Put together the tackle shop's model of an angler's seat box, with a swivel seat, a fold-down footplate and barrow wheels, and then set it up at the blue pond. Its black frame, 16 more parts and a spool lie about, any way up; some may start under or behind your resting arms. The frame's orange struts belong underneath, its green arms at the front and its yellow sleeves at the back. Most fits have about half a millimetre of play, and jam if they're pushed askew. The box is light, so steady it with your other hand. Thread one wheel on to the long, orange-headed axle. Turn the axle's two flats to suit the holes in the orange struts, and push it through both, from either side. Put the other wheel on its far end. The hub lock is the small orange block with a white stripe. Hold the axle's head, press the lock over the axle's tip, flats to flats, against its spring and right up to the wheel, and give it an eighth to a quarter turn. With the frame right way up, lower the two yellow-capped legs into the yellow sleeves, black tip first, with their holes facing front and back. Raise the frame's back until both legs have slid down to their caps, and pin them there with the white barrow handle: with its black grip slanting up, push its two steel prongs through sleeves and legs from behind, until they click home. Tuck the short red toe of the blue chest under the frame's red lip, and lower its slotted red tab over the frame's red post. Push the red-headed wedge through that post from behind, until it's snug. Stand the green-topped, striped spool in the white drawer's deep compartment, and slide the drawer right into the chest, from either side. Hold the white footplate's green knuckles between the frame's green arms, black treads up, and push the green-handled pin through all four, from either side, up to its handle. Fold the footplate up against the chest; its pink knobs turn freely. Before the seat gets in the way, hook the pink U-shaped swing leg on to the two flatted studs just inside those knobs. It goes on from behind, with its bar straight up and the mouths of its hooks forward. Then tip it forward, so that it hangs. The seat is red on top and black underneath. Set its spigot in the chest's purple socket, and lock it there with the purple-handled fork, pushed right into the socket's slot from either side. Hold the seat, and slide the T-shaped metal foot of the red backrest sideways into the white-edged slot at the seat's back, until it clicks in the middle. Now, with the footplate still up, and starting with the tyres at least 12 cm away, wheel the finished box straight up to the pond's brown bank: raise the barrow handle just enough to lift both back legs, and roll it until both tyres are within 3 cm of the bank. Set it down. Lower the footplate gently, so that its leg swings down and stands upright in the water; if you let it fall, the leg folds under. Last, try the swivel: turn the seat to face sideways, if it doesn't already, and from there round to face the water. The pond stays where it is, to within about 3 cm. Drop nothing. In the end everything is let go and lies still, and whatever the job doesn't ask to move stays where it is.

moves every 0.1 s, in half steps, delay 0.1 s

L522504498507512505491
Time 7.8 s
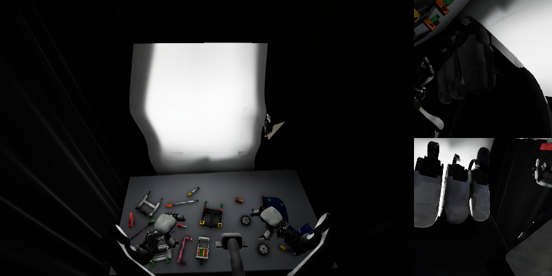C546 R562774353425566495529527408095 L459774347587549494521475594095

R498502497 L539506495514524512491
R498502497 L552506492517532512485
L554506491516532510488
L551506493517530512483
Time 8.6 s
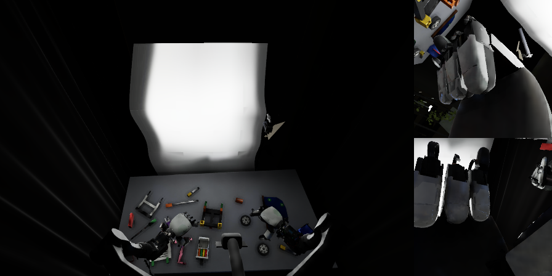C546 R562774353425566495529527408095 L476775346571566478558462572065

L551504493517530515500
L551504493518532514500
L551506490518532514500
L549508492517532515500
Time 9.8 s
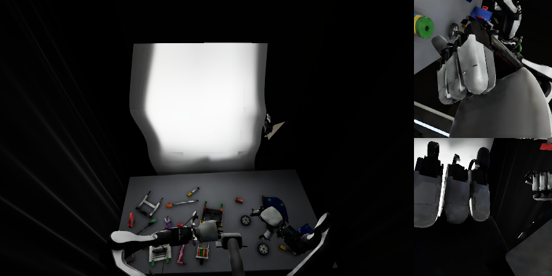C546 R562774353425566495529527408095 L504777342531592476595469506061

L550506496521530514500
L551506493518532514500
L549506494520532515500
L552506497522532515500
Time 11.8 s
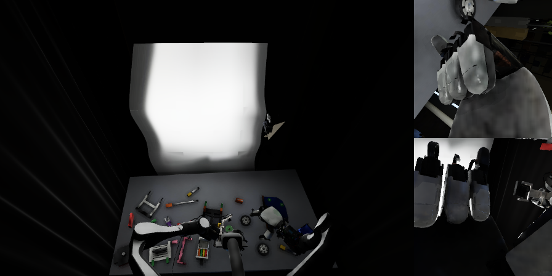C546 R562774353425566495529527408095 L530784340501600501587500450061

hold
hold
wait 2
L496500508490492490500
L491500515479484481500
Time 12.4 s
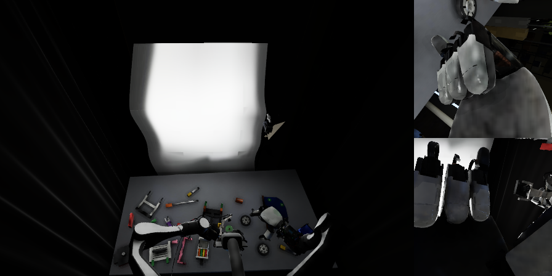C546 R562774353425566495529527408095 L529785340500600501587500450061

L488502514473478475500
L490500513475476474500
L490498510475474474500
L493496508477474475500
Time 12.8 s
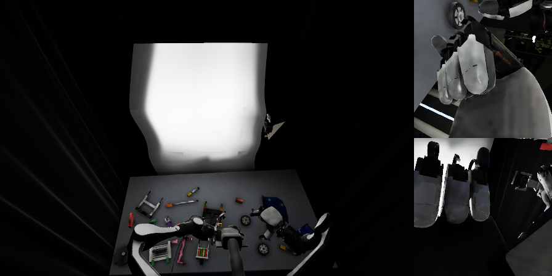C546 R562774353425566495529527408095 L529785342519597488591478464061

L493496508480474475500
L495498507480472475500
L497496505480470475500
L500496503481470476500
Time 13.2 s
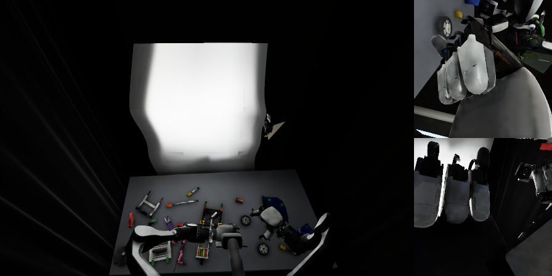C546 R562774353425566495529527408095 L528784344538591482590459484061

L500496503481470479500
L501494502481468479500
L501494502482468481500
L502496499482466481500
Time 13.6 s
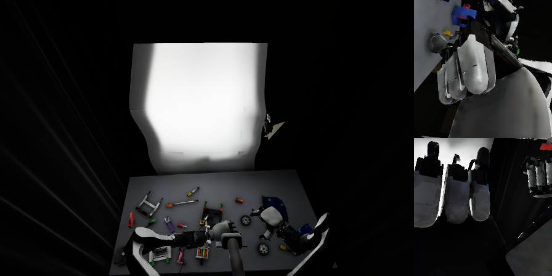C546 R562774353425566495529527408095 L526784347553583484585447508061

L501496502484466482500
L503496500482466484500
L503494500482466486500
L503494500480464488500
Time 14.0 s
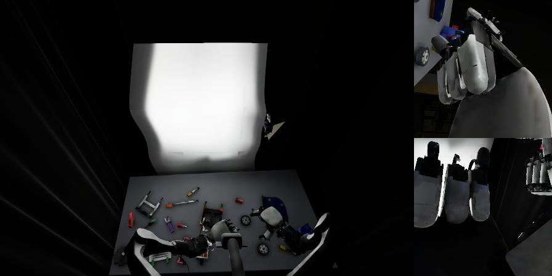C546 R562774353425566495529527408095 L525784348564576491574441532061

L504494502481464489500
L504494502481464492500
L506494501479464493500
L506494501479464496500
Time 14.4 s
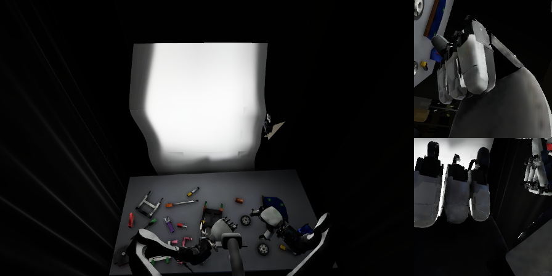C546 R562774353425566495529527408095 L524783350569573500561443555061

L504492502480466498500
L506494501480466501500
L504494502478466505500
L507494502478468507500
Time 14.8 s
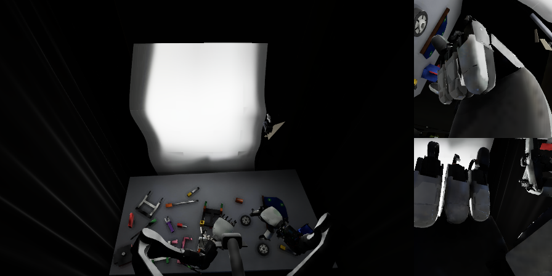C546 R562774353425566495529527408095 L524783351566575508546452575061

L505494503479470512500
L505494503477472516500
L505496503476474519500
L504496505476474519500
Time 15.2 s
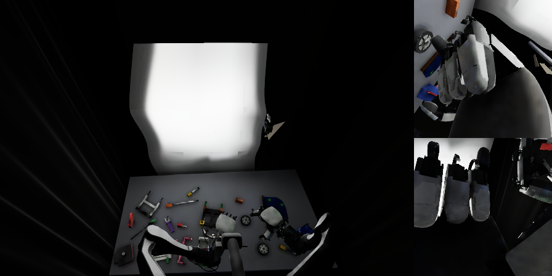C546 R562774353425566495529527408095 L523782353556582511535465587061

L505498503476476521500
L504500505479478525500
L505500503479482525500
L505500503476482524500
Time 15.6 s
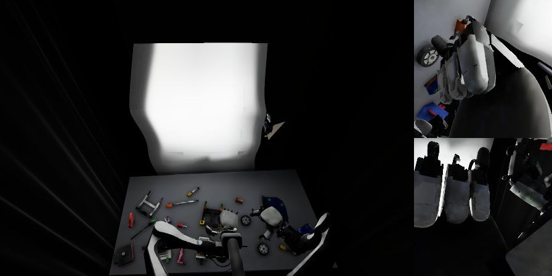C546 R562774353425566495529527408095 L522782355538592505523485596061

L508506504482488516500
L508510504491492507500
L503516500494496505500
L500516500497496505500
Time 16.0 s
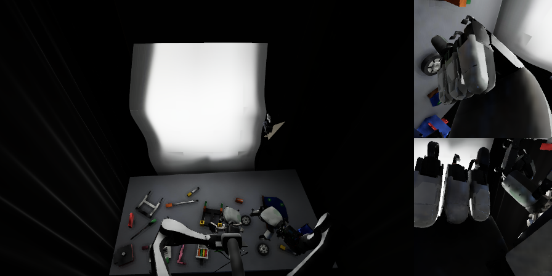C546 R562774353425566495529527408095 L523783356529596498517497598061

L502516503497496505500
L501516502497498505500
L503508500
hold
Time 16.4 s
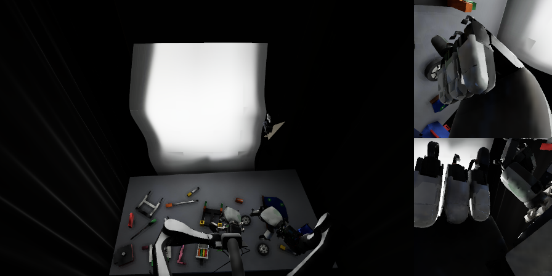C546 R562774353425566495529527408095 L523785356526597497515499599061

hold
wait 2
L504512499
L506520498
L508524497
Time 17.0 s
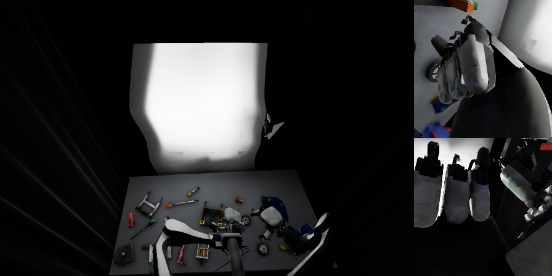C546 R562774353425566495529527408095 L524787356525597497515499599061

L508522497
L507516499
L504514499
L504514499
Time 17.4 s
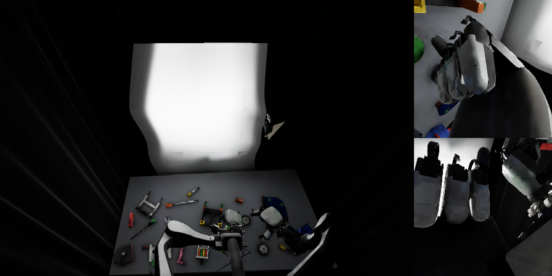C546 R562774353425566495529527408095 L525790356525597496515500599061

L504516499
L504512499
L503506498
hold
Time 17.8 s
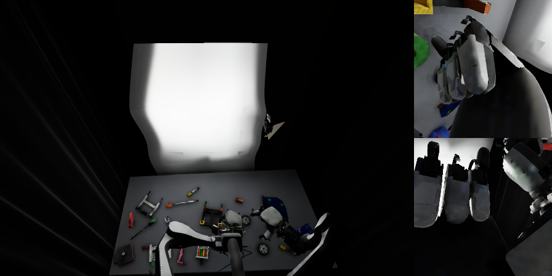C546 R562774353425566495529527408095 L525793356525597496515500599061

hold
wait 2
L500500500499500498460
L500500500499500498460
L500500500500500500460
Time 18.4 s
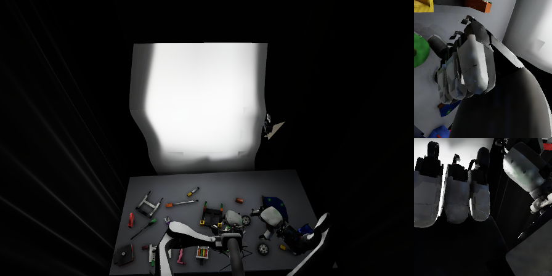C546 R562774353425566495529527408095 L525793356525597496515500599046

L500500500500500500462
L498500501500500500462
L498500501500498500462
hold
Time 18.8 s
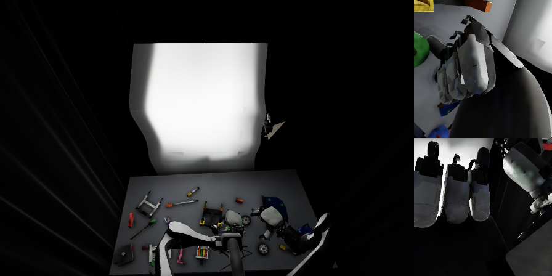C546 R562774353425566495529527408095 L525793356525597496515500599041

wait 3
L500474500501506494490
L500450500504512489490
L498452501507518479490
L494468505510522474490
L487480503510526477490
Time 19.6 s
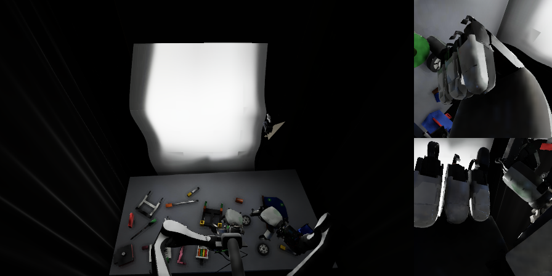C546 R562774353425566495529527408095 L527787355533594496522497598041

L482484499511528479490
L486478501511530479490
L484476502512530480490
L482474499512532483490
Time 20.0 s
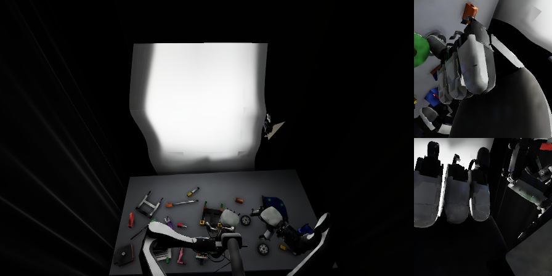C546 R562774353425566495529527408095 L526784354548587494537486592041

L479474499513534487490
L471478495512536493490
L467480493513536497490
L460484491514538502490
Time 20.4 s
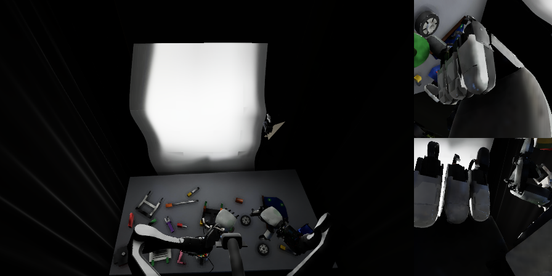C546 R562774353425566495529527408095 L523779353557581486557474578041

L459488489514538504490
L451492490516536510490
L449496490517536515490
L449498490517534515490
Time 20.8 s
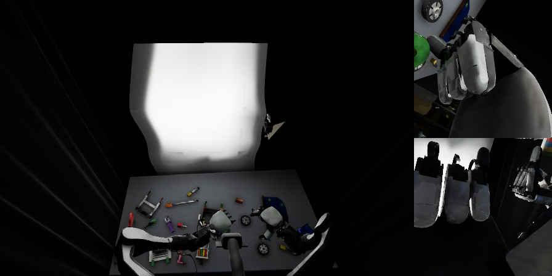C546 R562774353425566495529527408095 L517776350552582478574470560041

L450498488517532515490
L450498488516530513490
L451498490517530512490
L451500490518532514490
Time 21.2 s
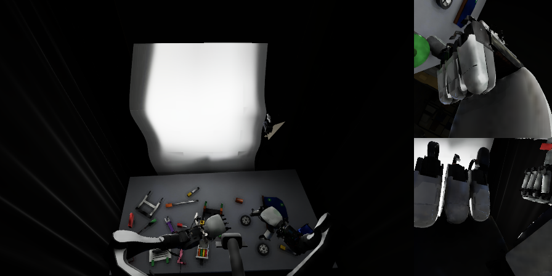C546 R562774353425566495529527408095 L510776345541587473587471540041

L453500489516534513490
L456498489515536516490
L457496491515536516490
L460496491513534520490
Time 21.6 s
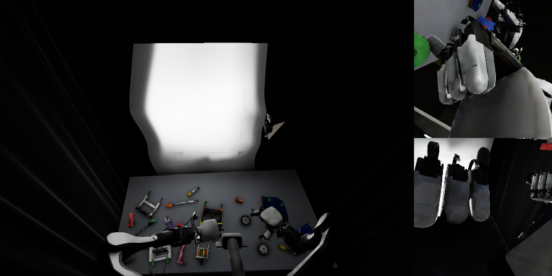C546 R562774353425566495529527408095 L502776341527591470596477517041

L460496491512534521490
L464498490511532524490
L467498490511528524490
L478498495511518517490
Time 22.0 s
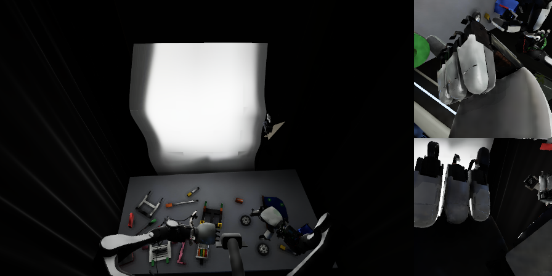C546 R562774353425566495529527408095 L495776338507595470600491496041

L487506500507510509490
L495514497504504505490
L498516497
L496516495500502503490
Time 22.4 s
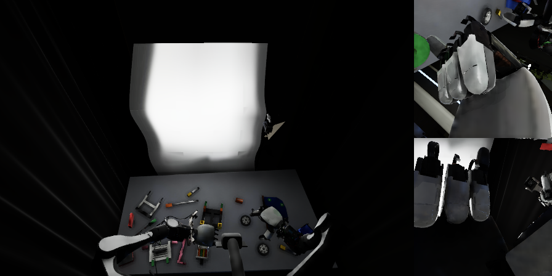C546 R562774353425566495529527408095 L492777338499597475599498490041

L498514497
L497516500500502503490
L499514498
L500508497
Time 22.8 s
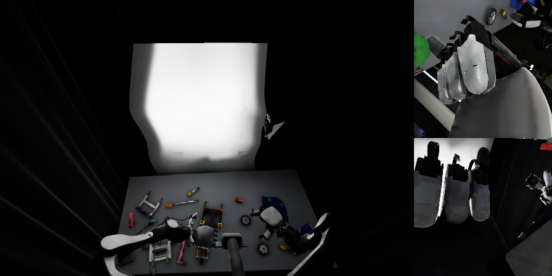C546 R562774353425566495529527408095 L491780338498597474599499489041

hold
hold
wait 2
L500506500501500502490
L500512497501498502490
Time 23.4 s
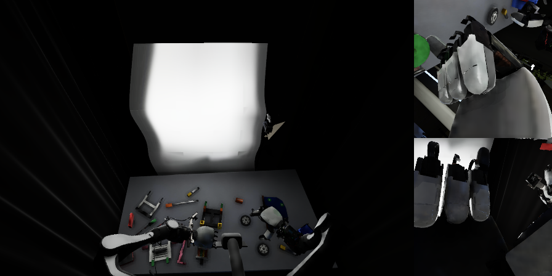C546 R562774353425566495529527408095 L491781337497597474599500488041

L500520497
L499524498
L500528500
L500528500
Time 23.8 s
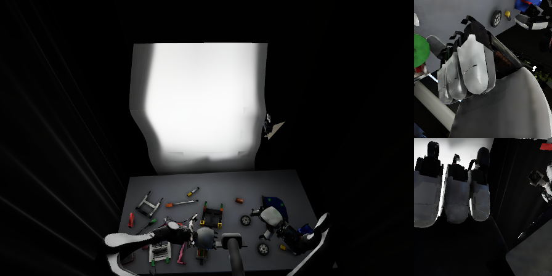C546 R562774353425566495529527408095 L490785337497597475599501489041

L502518499
L503516498
L502514499
L500516497
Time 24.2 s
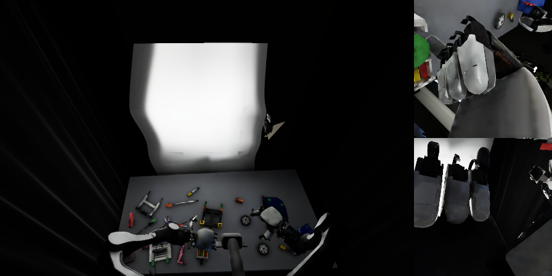C546 R562774353425566495529527408095 L490788338497597475599501489041

L502514499
L503514498
L503516498
L502510499
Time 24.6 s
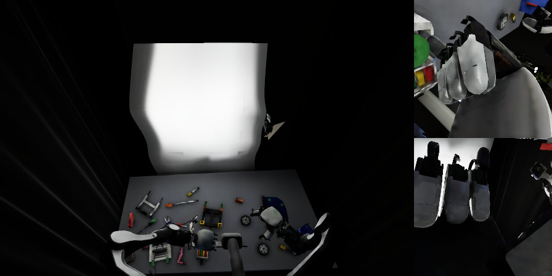C546 R562774353425566495529527408095 L490791337497597475599501489041

L502504499
hold
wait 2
L500500500500500500518
L500500500500500500518
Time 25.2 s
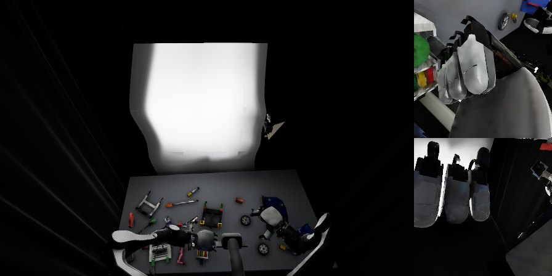C546 R562774353425566495529527408095 L490792337497597475599501489041

L500500500500500500516
L500500500500500500510
L500500500500500500507
L500500500500500500506
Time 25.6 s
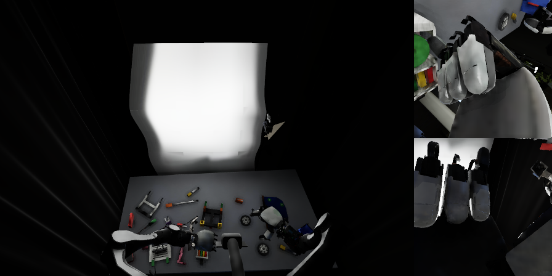C546 R562774353425566495529527408095 L490792337497597475599501489048

L500500500500500500505
L500500500500500500505
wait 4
R471504502494508499484 L498476504
R441510506486514498484 L499452508
R417508502481516502489 L498436514
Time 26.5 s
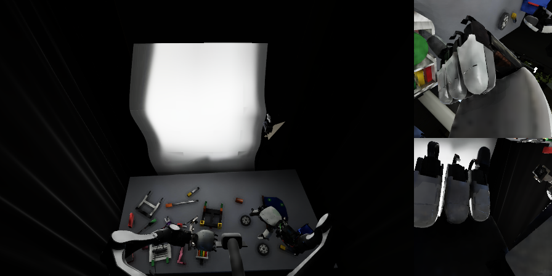C546 R560775355426567497526525407088 L491790337497596473599501490049

R412504501481516502480 L477444510
R410502499481516502483 L458454502
R409502498481514505489 L448462498
R405502496481514505480 L436464497
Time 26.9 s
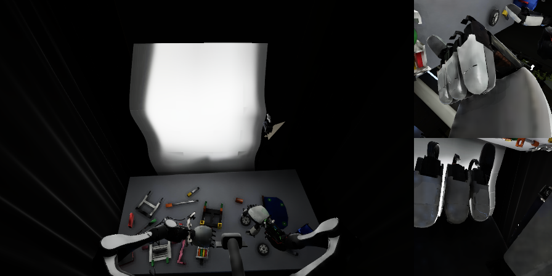C546 R547777357428569500513514402067 L487780338497597474599500489050

R405502499481514505483 L428466493
R418498496485508507488 L439474494
R418498499487510506481 L438476493
R420504505486514501483 L432472495
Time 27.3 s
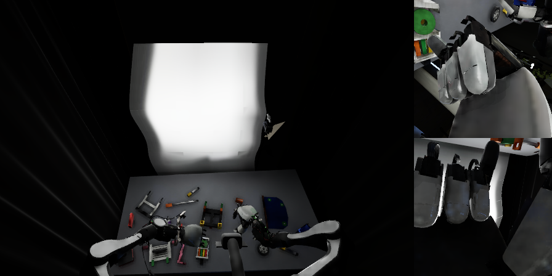C546 R535778358427569500504504400050 L476775337497597475599501489050

R424500504488512504488 L442478495
R419500500487510506500 L464488500
R423502502487512503500 L486496501
R428500509488512501500
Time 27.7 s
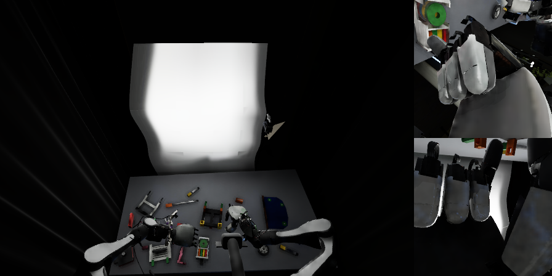C546 R521779358428570499494493400033 L467771337497597475599501490050

R437500504491508502500
R451508503494506502500
R467516503496504501500
R476520501496504501500
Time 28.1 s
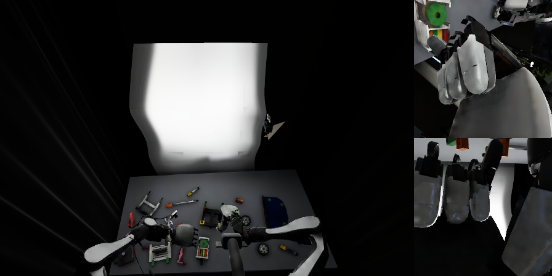C546 R511780359428569500488487402033 L467771336497597475599501490050

R481516502
R484514502499502498500
R486512501497504500500
R486512501
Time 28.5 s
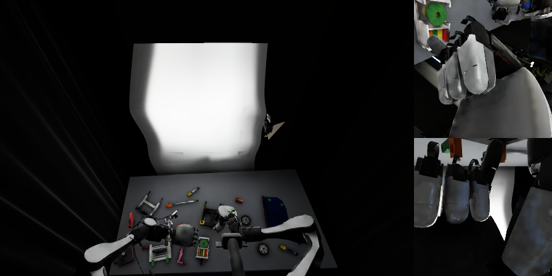C546 R508783359428569500486485402033 L467771336497597475599501490050

R486512501
R488510501499502498500
R494506499
R497502500
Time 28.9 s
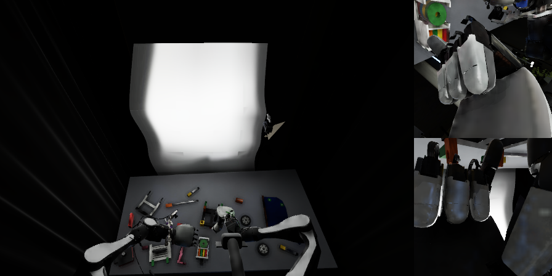C546 R506785359428569500484484403033 L467771336497597475599501489050

hold
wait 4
R501512502
R504522502
R504528499
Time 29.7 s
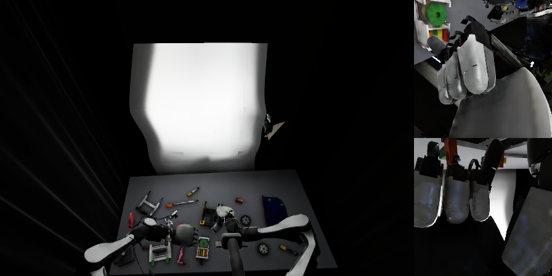C546 R506785360428570501484484403033 L467771336497597475599501489050

R505526496
R503522498
R502514499
R502514499
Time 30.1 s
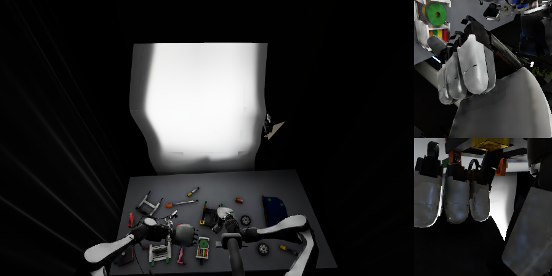C546 R507789360428570501483484403033 L467771336497597475599501489050

R499516498
R500518497
R499516496498498501500
R500508497
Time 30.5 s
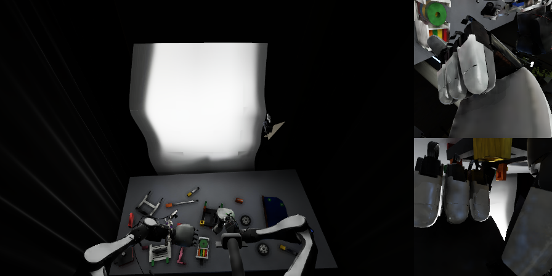C546 R507792360428570501484484403033 L467771336497597475599501489050

R502504499
hold
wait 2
R501500502500500500492
R501500504500500500492
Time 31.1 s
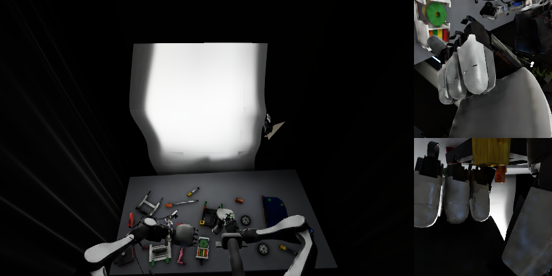C546 R507793360428569500484484403032 L467771336497597475599501489050

R500500503500500500472
R500498503500500500475
R498498501500500500487
R500500500500500500489
